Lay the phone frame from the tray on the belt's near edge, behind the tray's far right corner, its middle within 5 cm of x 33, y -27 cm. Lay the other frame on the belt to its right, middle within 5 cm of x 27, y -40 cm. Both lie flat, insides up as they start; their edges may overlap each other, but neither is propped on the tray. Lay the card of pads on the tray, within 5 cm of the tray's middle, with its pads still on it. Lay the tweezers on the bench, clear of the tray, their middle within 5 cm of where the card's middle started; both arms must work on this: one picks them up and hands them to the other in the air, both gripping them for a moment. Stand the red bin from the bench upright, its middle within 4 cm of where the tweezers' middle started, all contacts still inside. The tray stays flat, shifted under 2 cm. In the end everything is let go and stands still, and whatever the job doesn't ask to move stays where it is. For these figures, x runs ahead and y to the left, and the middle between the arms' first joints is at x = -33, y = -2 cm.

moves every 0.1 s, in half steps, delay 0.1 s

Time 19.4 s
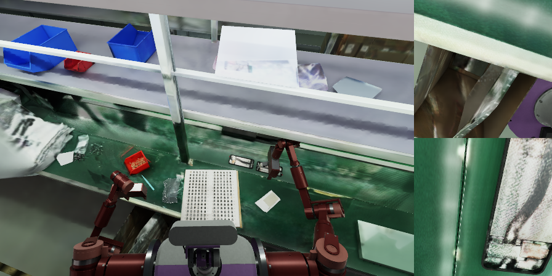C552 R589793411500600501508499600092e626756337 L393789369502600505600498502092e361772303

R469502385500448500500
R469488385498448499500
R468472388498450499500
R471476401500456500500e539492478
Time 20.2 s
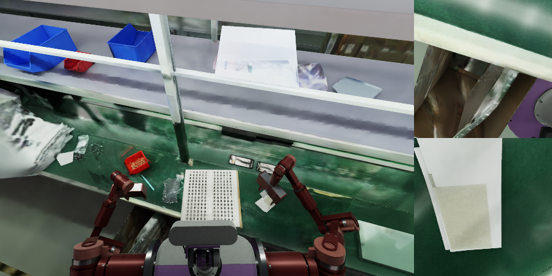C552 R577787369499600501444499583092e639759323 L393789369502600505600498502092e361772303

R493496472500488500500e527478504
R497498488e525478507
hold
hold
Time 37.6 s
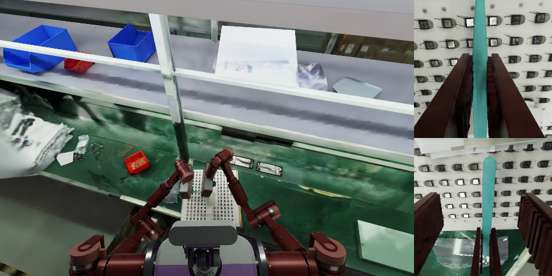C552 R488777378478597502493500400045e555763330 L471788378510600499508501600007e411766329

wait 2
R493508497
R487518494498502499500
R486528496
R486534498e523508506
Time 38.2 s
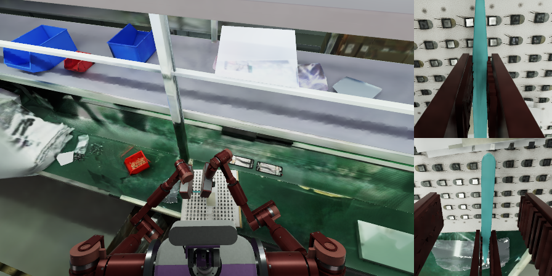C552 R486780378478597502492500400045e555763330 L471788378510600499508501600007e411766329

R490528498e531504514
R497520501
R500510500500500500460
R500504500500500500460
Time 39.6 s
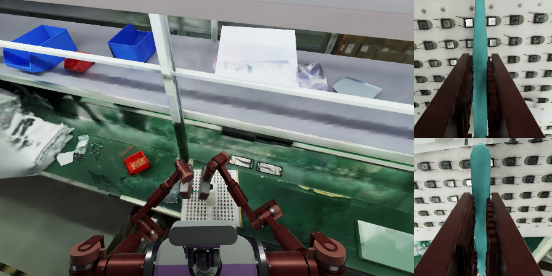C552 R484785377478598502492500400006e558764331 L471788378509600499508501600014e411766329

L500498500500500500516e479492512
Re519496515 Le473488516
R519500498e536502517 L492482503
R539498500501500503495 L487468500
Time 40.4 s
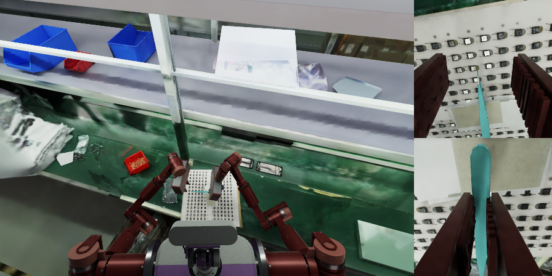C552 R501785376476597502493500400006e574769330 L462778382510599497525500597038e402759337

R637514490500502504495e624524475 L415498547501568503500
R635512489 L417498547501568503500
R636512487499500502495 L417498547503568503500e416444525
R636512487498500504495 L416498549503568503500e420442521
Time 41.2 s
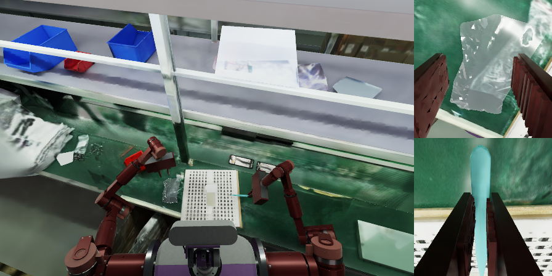C552 R558790372470595502493500400006e619775313 L428778403501600495598500521038e373741346

R625510487498502504495 L424498555503568499500
R613510488 L423498557503566499500
R590518491499500502495e573472446 L425496558503566499500
R570524491e560474451 L427496559503566499500
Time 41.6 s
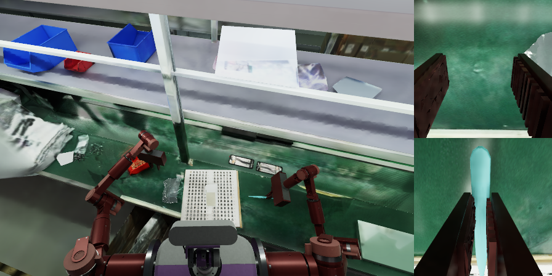C552 R583792371468595503493501400006e637771301 L413779415499600497594500466038e365733347

R550534492 L433496555503560499500
R536542494 L439496551501554498500
R518538495 L450496541502542496500
R509530495 L459496532502532496500
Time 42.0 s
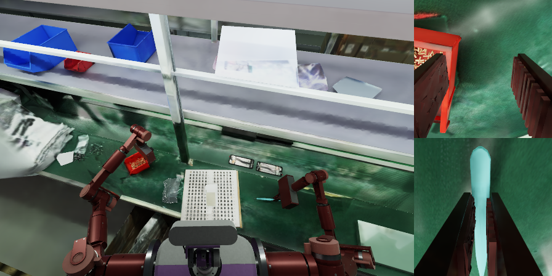C552 R593800370468595502494500400006e645768293 L400779426499600499568500427038e362727349

R502514496499500502533 L470498522501522498500
R499504497499500502533 L482496516501514498500
R496500498499500502516 L490496508
R496500498 L495496502
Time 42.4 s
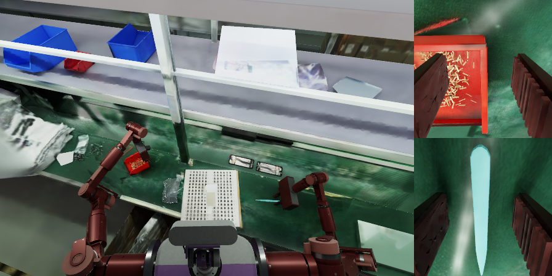C552 R594803370468595503494500400038e646768290 L395779431500600499554500416038e362724350

R496498498
R496498498
hold
hold
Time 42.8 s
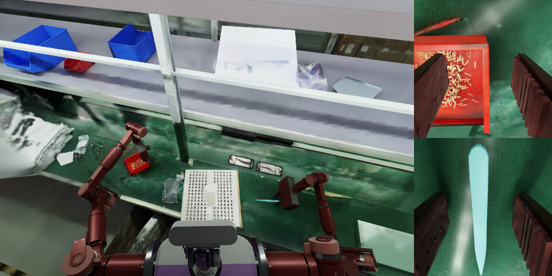C552 R594803370467595502493500400038e646768290 L395778431500600499554500416038e362724350

hold
hold
hold
hold
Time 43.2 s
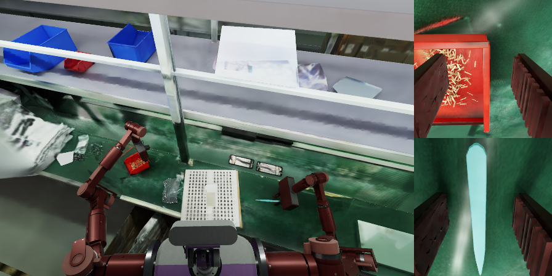C552 R594803370467594502493500400038e646768290 L394778431500600499555499417038e360724349

hold
R500484500500500500507 L491506491500498500500
R500468500500500500507 L482510483500496500500
R521450483500500491519 L464520468
R542438466499500482517 L451528458
R558442456500500471521 L460544466498498499500
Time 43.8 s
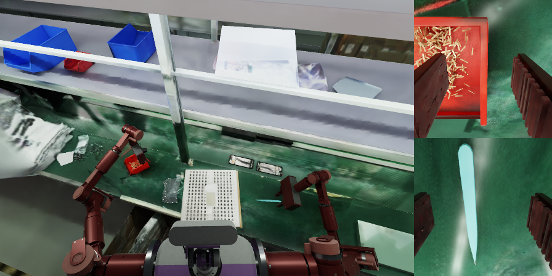C552 R597795366472596501493499400059e648766292 L389781426500600500556500417038e356726346

R565452450498500466516 L477554478
R556462460498500471515e548454506 L490556489
R545470468498500475510e548452505 L497554497
R535478476499498482507 L500538500
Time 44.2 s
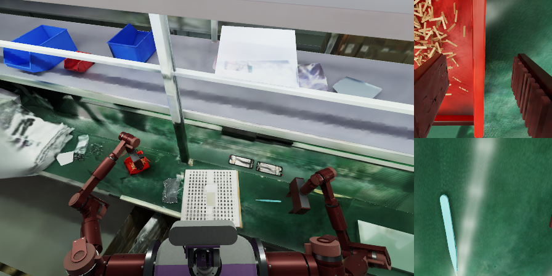C552 R609786357493600500493499400086e656759293 L385791422501600499557499418038e351731340

R523484484501498489505 L498526499
R510494492 L500512500
Re511488501 L500504500
Re510490502 L501502498500500500462
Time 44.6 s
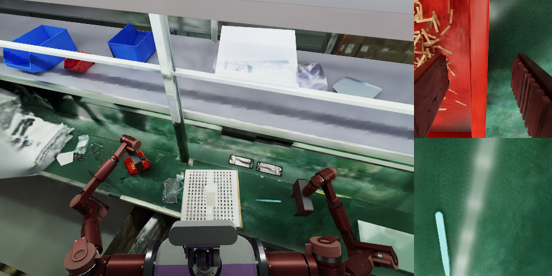C552 R613783355500600500494500400091e660755294 L385795422501600499557499418038e352733339

L501500498500500500462
L500500500500500500484
hold
hold
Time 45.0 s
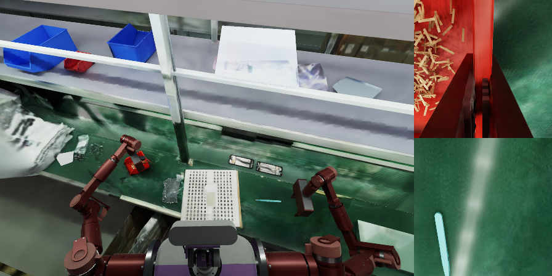C552 R613783354500600500494500400091e661753293 L385796423501600499557499418002e352733340

hold
L500494500
L500486500
L500474500
Re521476503 L500466500
Re521476503 L499478502
L499494502
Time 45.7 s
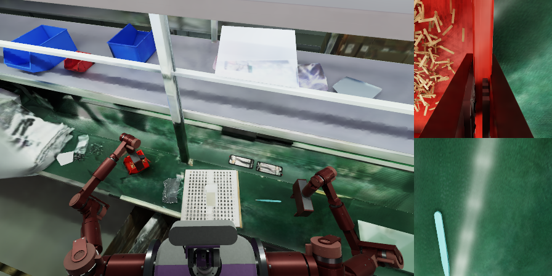C552 R613783354500600500494500400091e662752293 L385792422500600499557499418002e352732340

hold
hold
hold
hold
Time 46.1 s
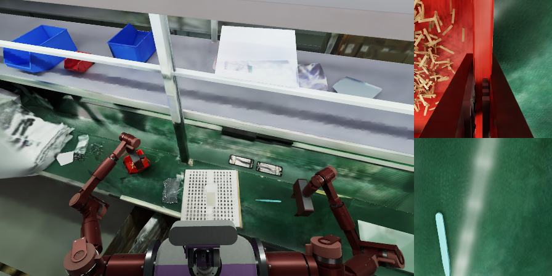C552 R613783354500600500494500400091e663751293 L385791422500600499557499418002e351731340

hold
hold
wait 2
L510500487501500503499
L519500473
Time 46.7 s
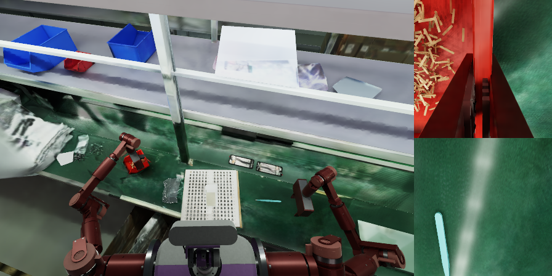C552 R613783354500600500494500400091e663751293 L386790422500600500558500418002e351732339

L536500450
L548500434
L554500426
L557500425
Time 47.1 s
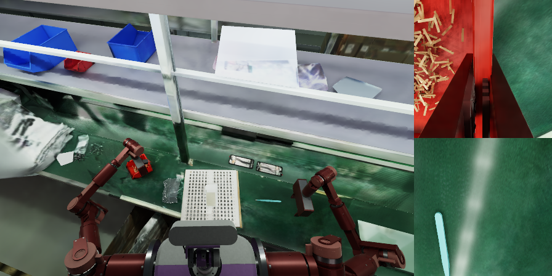C552 R613783354500600500494500400091e663750293 L395790409500600500558500418002e349736335

L551502433
L542506442
L532516455
L524522467
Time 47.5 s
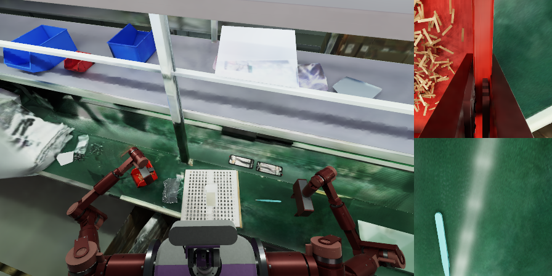C552 R613783354500600500494500400091e663750293 L404791398500600500557500418002e348740332

L514524480
L507524490
L502516496500502500537
L500506500500502500537
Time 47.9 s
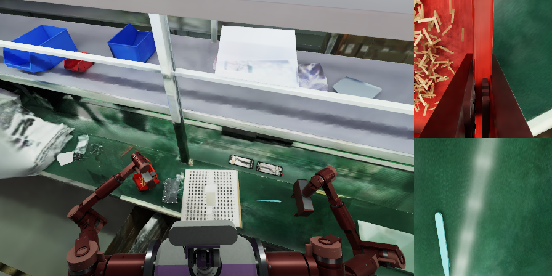C552 R613783354500600500494500400091e663750293 L406795394500600500557500418011e348743330

L500500500500500500519
hold
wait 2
L500480500
L500460500
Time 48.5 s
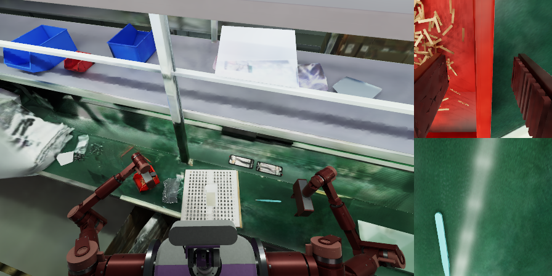C552 R613783354500600500494500400091e663750293 L406795394499600499557500418038e348742330

L501428507
L503404512
L508412530500500500539
L513432543500500500539
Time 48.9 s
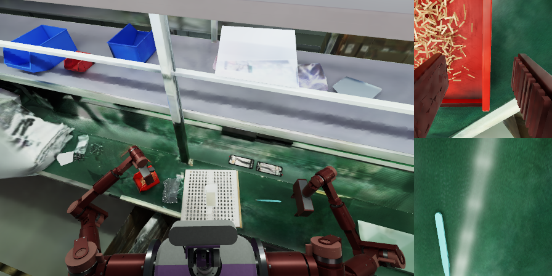C552 R613783354500600500494500400091e663750293 L406780396499600499557500418049e349737335

L511456538501500498532
L508472526503500499515
L503486512
L501496503
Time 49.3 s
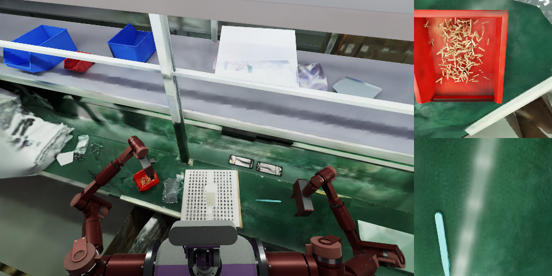C552 R613783354500600500494500400091e663750293 L408772402500600500557500418092e353732341

hold
hold
hold
hold
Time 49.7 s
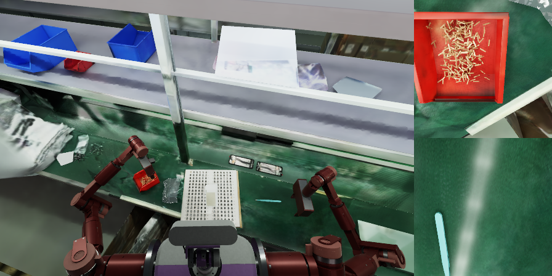C552 R613783354500600500494500400091e663750293 L408771403500600500557500418092e353732341

hold
hold
hold
hold
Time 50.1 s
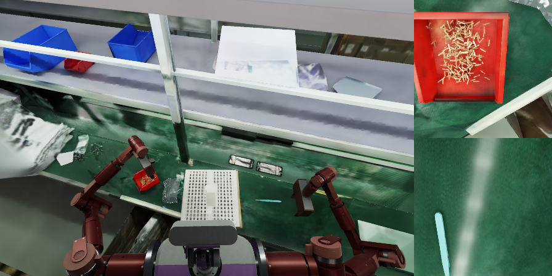C552 R613783354500600500494500400091e663750293 L408771403500600500557500418092e353732341

hold
hold
hold
hold
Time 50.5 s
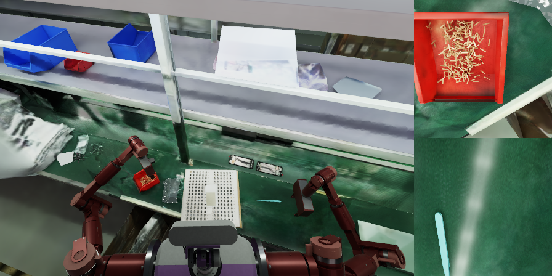C552 R613783354500600500494500400091e663750293 L408771403500600500557500418092e353732341

done
